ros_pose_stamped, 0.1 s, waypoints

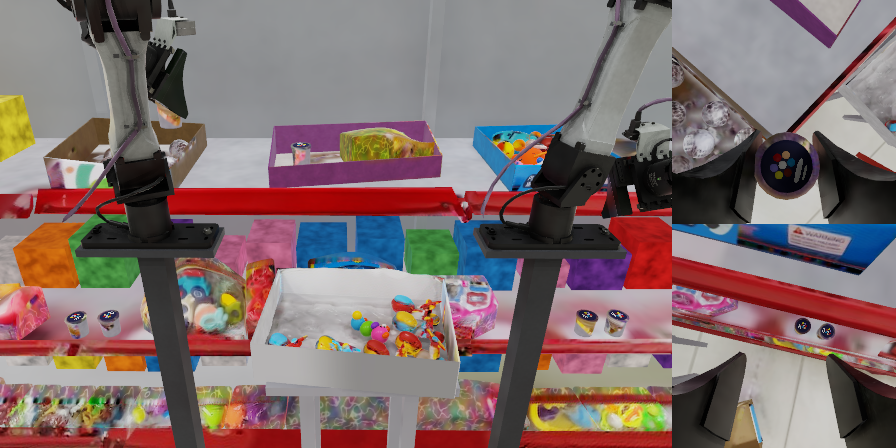R 168 -523 376, 83 15 -53, 22 -97 6, 74. L 247 324 548, 54 -55 -64, -73 -68 -3, 45. Camera -697 13 763, 90 1 -44, 1 -100 0
right_pose: {position: {x: 0.1684, y: -0.5229, z: 0.3759}, orientation: {x: -0.868, y: -0.111, z: -0.483, w: 0.024}}
right_gripper: {position: 0.0743}
left_pose: {position: {x: 0.2466, y: 0.3240, z: 0.5479}, orientation: {x: 0.828, y: -0.365, z: 0.394, w: 0.158}}
left_gripper: {position: 0.0455}

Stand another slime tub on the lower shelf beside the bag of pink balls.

right_pose: {position: {x: 0.1739, y: -0.4751, z: 0.4257}, orientation: {x: -0.869, y: -0.074, z: -0.488, w: 0.045}}
right_gripper: {position: 0.0744}
left_pose: {position: {x: 0.2093, y: 0.3542, z: 0.5391}, orientation: {x: 0.823, y: -0.358, z: 0.406, w: 0.174}}
left_gripper: {position: 0.0336}
